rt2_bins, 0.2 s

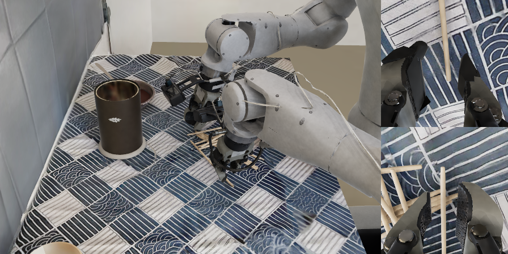R 407 -136 34, 29 13 -95, 41 -91 0, 21. L 334 42 34, 14 -28 -95, -90 -44 -1, 24. Camera 408 778 668, 1 -82 -57, -100 -2 1

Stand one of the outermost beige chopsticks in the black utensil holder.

0 129 128 123 128 128 128 211 128 127 123 128 129 128 207
